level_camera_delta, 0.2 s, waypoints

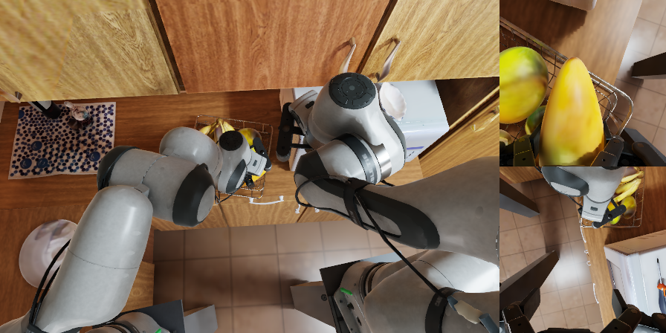R 151 776 303, -1 100 8, 17 -7 98, 89. L -12 1208 405, 12 99 4, 37 -1 -93, 70. Camera 1306, 0 94 34, 100 0 0

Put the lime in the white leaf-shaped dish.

R500500500500500500500 L500499500500500500495
